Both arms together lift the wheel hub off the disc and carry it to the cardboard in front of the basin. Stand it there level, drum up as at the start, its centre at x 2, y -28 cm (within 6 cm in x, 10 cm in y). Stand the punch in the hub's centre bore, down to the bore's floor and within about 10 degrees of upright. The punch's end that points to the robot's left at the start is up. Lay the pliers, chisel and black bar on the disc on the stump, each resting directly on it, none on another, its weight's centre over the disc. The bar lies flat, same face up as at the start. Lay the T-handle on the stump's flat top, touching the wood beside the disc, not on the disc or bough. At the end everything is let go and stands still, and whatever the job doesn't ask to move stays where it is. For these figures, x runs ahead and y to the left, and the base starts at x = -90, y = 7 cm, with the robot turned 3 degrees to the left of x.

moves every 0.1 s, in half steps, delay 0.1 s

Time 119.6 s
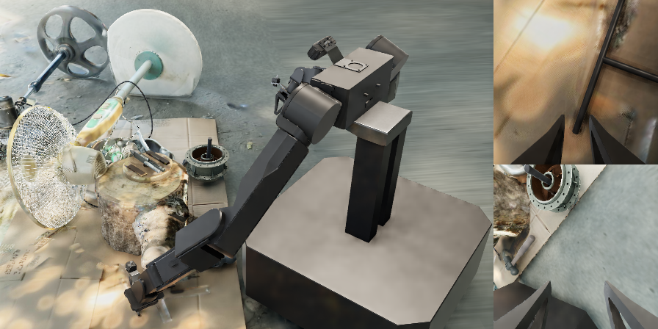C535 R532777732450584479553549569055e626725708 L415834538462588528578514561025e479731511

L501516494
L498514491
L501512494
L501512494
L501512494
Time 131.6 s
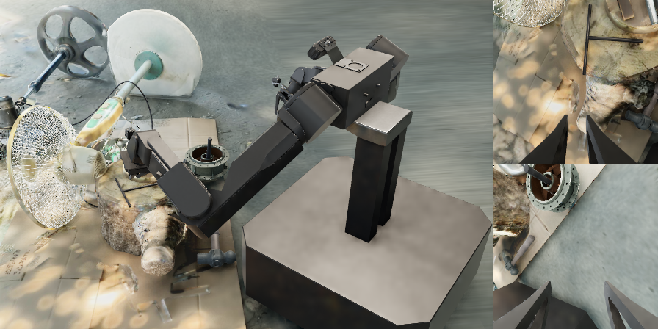C535 R533777732450584479553549569055e627725707 L414751590466589529585517549018e470713508

hold
hold
hold
hold
hold
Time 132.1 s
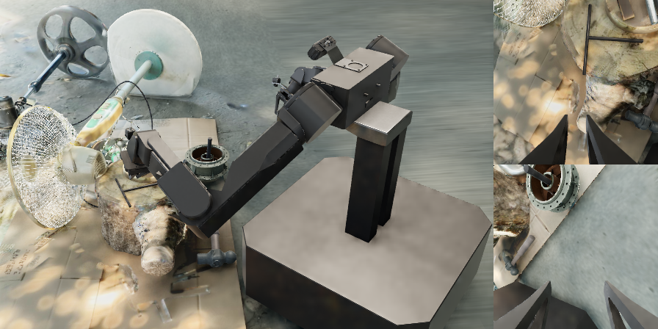C535 R533777732450584479553549569055e627725707 L414751590466589529585517549018e470713508

done
